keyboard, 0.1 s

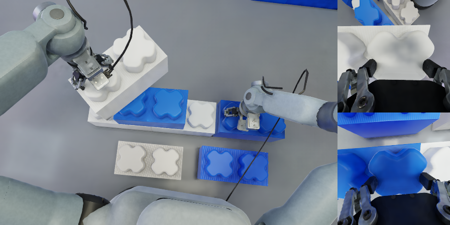R 304 1126 221, -1 100 -1, -100 -1 9, 92. L -224 780 274, 0 100 -1, -76 0 -65, 92. Camera 1336, 0 98 21, 100 0 0

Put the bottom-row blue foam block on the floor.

R> d17 r22 s6 x17 L> x17
